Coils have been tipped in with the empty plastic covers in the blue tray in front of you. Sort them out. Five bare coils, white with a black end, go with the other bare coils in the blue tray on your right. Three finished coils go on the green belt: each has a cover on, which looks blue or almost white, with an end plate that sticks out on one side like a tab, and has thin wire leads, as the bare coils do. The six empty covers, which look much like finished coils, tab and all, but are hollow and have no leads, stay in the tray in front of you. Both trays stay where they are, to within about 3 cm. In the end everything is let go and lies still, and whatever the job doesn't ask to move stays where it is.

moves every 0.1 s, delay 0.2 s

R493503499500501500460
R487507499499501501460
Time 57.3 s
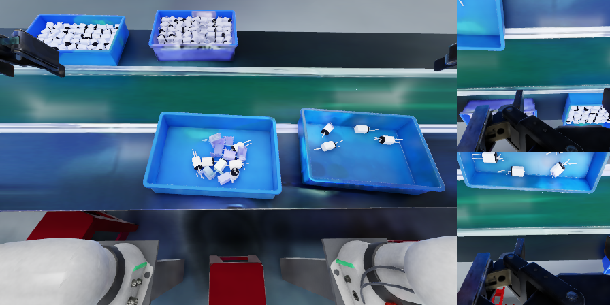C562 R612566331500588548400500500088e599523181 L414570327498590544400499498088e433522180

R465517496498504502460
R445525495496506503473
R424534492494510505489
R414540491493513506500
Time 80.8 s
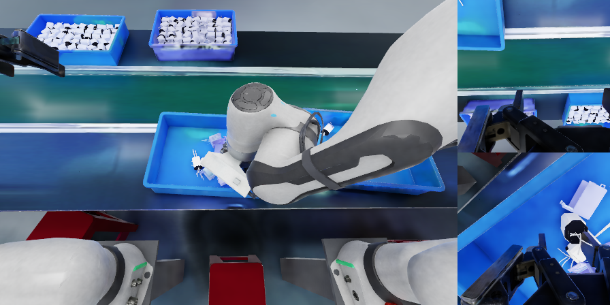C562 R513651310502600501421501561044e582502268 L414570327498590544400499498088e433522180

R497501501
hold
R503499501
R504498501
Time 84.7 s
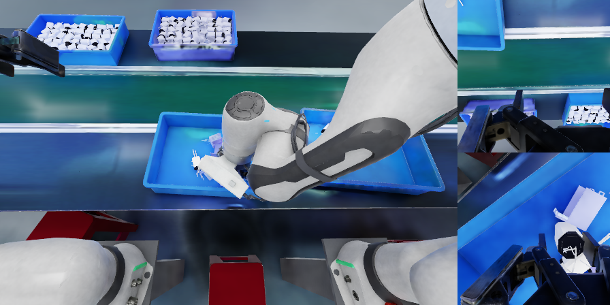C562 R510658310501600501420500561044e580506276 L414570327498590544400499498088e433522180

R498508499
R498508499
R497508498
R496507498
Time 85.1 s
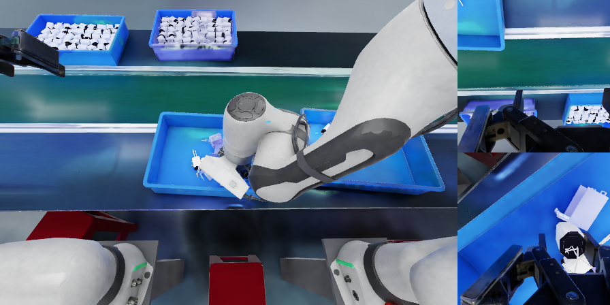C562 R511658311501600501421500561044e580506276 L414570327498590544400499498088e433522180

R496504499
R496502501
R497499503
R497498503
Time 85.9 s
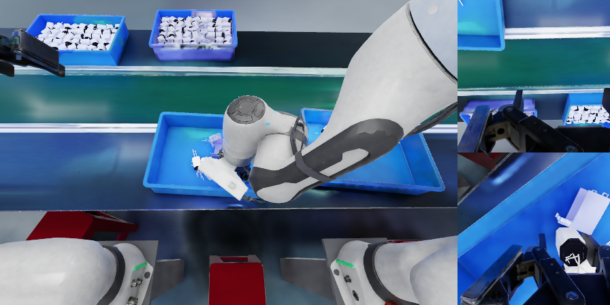C562 R510660310500600500421499561044e579507278 L414570327498590544400499498088e433522180

R501500500499500499460
R501500500499500499460
R501500500500500500460
R501500499500500500473
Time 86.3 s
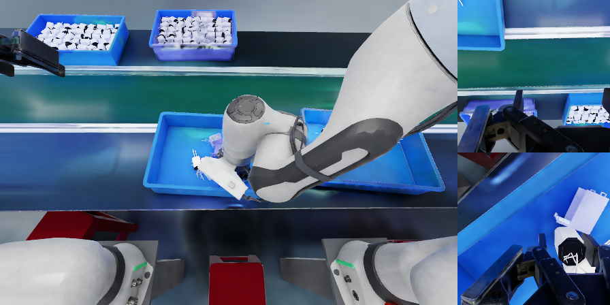C562 R510660310500600500421500561035e579507278 L414570327498590544400499498088e433522180

R501500499500500500476
R501499499500500500476
R501493499500500500476
R501486500
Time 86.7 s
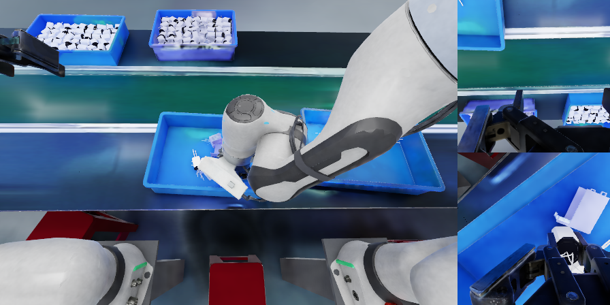C562 R510660310500600500421500561025e579507278 L414570327498590544400499498088e433522180

R501472500
R502459502
R507444505501500500490
R514434508503502499490
R524431509504505498490
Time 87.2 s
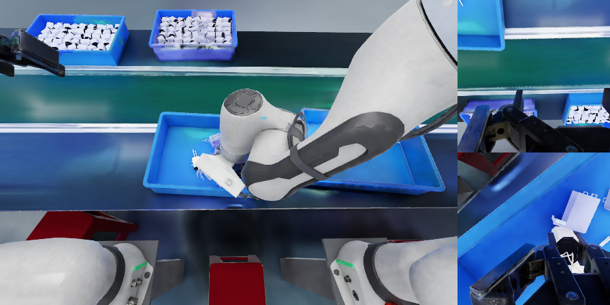C562 R508656309499600497422501563025e580506275 L414570327498590544400499498088e433522180

R532433509505508497490
R543440508506510497490
R551447508505511498490
R563457509505514498490
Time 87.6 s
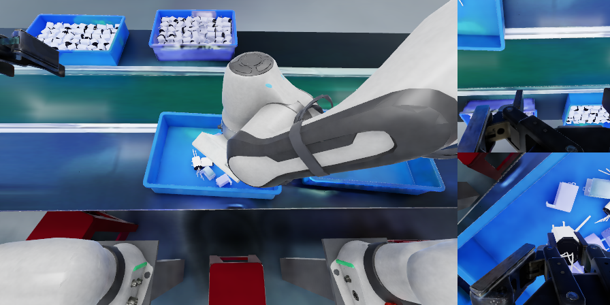C562 R509638312499600495426502567025e583499257 L414570327498590544400499498088e433522180

R571463510505516499490
R579471510504519499490
R583476509504521500490
R590483508504524500490
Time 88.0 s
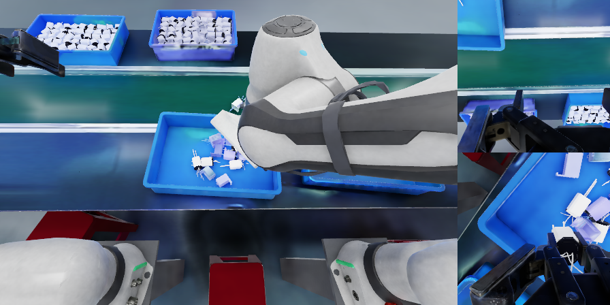C562 R524626315500600497437503578025e586497238 L414570327498590544400499498088e433522180

R595488508504526500490
R593493507503526500490
R588496506503526500490
R578503504503524501490
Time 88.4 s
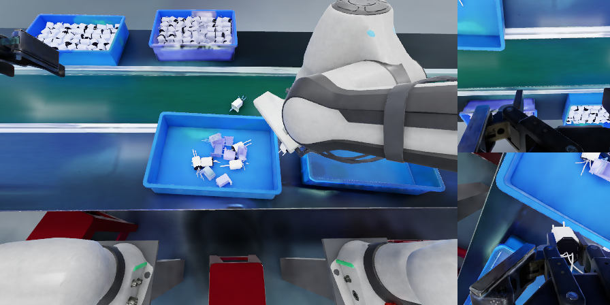C562 R547622319501600497457503590025e589499225 L414570327498590544400499498088e433522180

R571509503503522501490
R560519502503520500490
R553527503504518500490
R543539503504517500490
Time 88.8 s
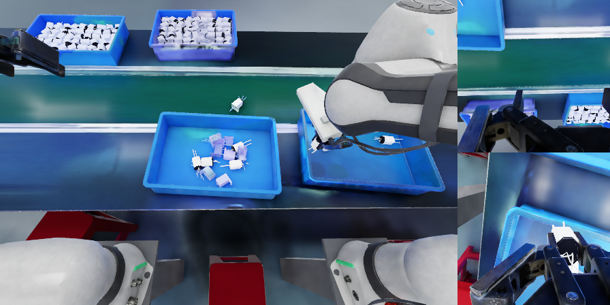C562 R570624321500600496479504598025e588500221 L414570327498590544400499498088e433522180

R536550503503517500490
R527562502501516500490
R519572502500516501490
R512568501499512501490
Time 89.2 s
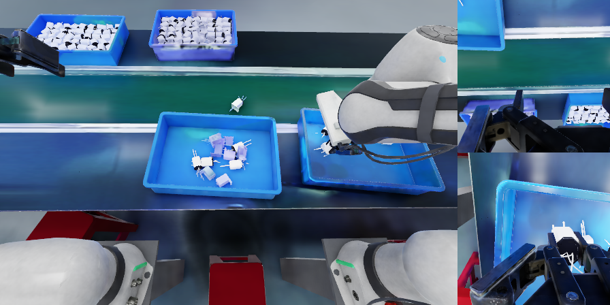C562 R582634322501600500495500600025e587499227 L414570327498590544400499498088e433522180

R506563501499508501490
R502548501499505501490
R500534502500503501490
R499518504
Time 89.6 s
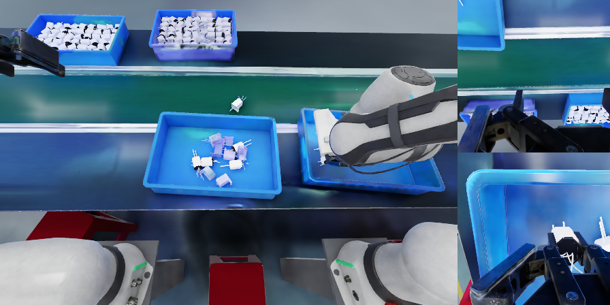C562 R586652322502600499506501600025e591497249 L414570327498590544400499498088e433522180

R500507505
R501500505
R501498505
R502498504
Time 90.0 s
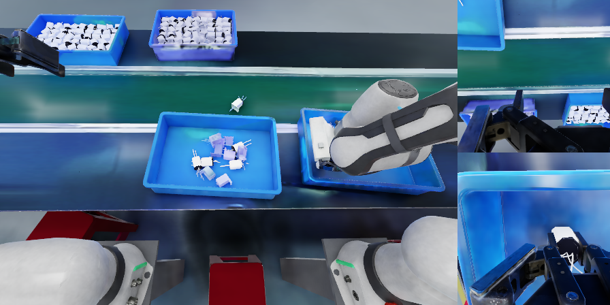C562 R586659322500600497508503600025e596499262 L414570327498590544400499498088e433522180

R502498503
R503498502
R503499501
R503499499
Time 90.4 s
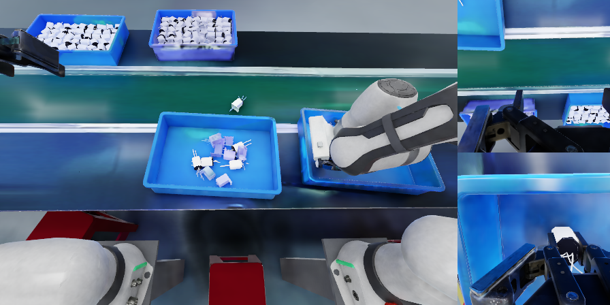C562 R586659323500600499508501600025e596499262 L414570327498590544400499498088e433522180

R502499498
R501499498
R501499498
R501499498
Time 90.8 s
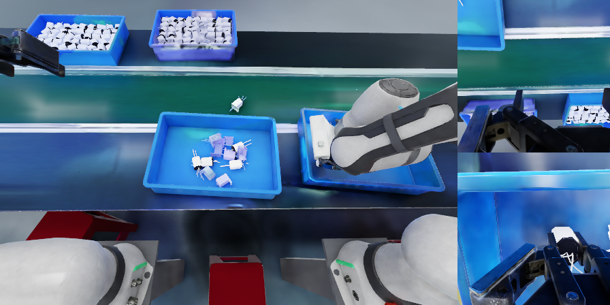C562 R586659323500600499508501600025e596499262 L414570327498590544400499498088e433522180

R501499498
R501499498
R501499498
hold
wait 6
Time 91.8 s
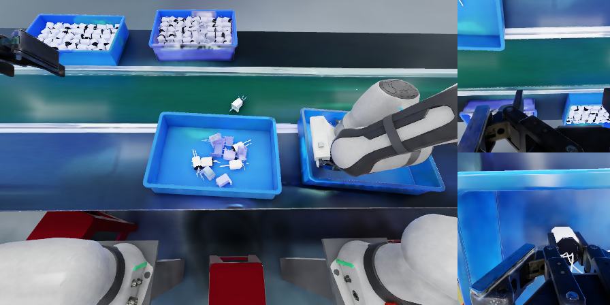C562 R586659323500600499508501600025e596499262 L414570327498590544400499498088e433522180

R499500499500500500515
R499500500500500501515
R499500500500500501515
R499500500500500501508
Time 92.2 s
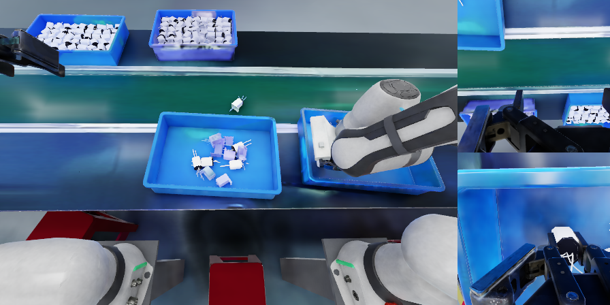C562 R587658323501600500508500600028e595498261 L414570327498590544400499498088e433522180

hold
hold
hold
hold
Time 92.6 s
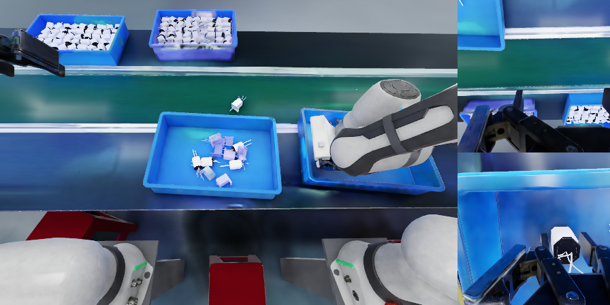C562 R586658323500600500509500600039e595498261 L414570327498590544400499498088e433522180

hold
hold
R500493500500500500519
R500485500500500500519
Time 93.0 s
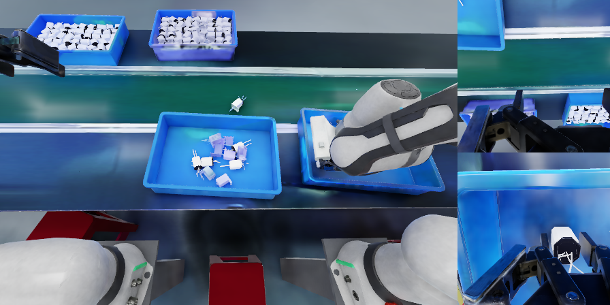C562 R586658323500600500508500600039e595498260 L414570327498590544400499498088e433522180

R499465500500499499518
R497448499499498498505
R487438500500496498500
R477435502501495498500
